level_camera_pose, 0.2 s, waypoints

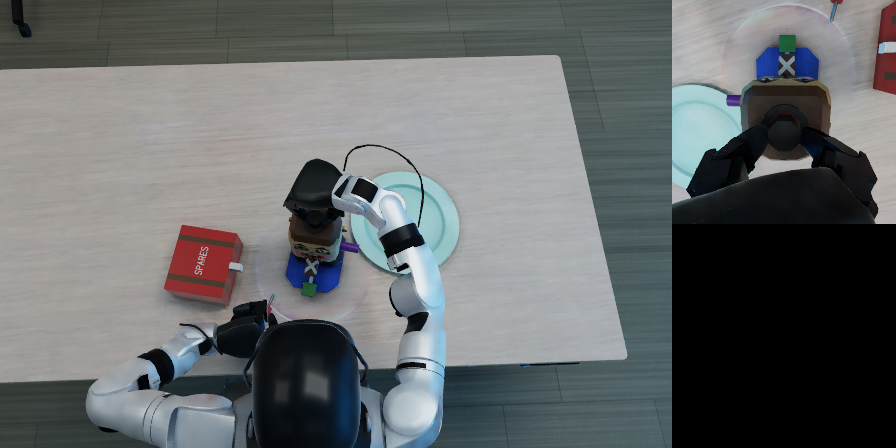R -33 863 329, 1 99 -10, -98 3 18, 27, tips -9 66 130, -11 99 129, -47 40 57. L -137 1010 175, 26 66 71, 94 0 -34, 16, tips 2 73 121, 2 96 127, 45 46 56. Camera 1064, 0 94 34, 100 -1 0
R492716332501599490402503518027t500500500i500500500m500500500 L466753294526566571594500466016t500500500i500500500m500500500

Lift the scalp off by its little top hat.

R492716332501599490402503518000 L464757292525567570594500466000
